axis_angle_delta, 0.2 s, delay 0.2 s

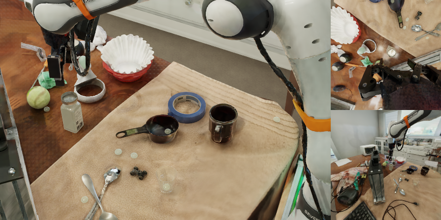R 694 -92 187, 0 0 -100, -31 95 0, 89. Camera 38 814 1084, 28 -67 -68, -92 -38 0

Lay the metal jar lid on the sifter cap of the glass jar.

done
